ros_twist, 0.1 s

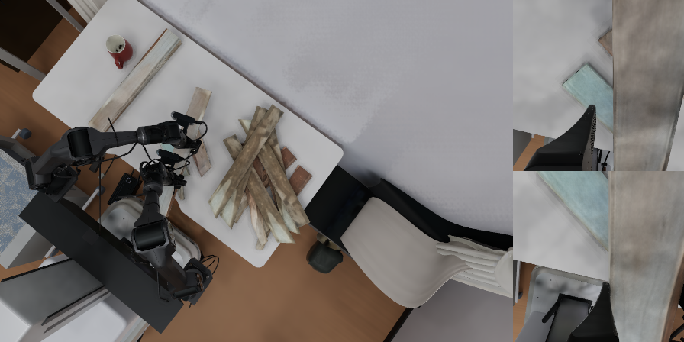R 229 -19 121, -2 -2 -100, 30 -95 1, 65. L 362 25 131, -1 1 -100, 30 -95 -1, 94. Camera 356 -325 1443, 7 5 -100, 59 -81 0

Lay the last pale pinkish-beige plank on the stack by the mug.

right_twist: {linear: {x: 0.000, y: 0.000, z: 0.000}, angular: {x: 0.00, y: 0.00, z: 0.00}}
right_gripper: {position: 0.024}
left_twist: {linear: {x: -0.003, y: 0.003, z: 0.001}, angular: {x: 0.00, y: 0.00, z: 0.00}}
left_gripper: {position: 0.095}
